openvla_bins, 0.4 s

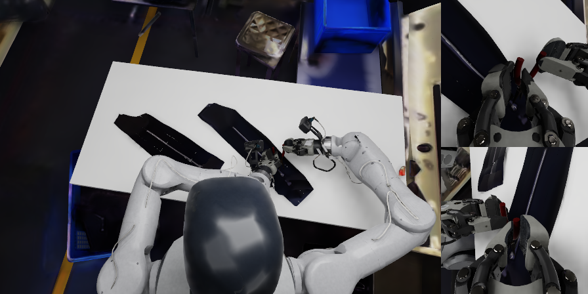R 253 1 1101, -89 1 45, 38 -51 77, 9. L 212 29 1105, 43 -53 73, 81 -14 -57, 9. Camera 1144, -1 -34 -94

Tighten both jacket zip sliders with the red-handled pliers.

128 134 129 127 126 128 0 127 134 129 128 130 126 0
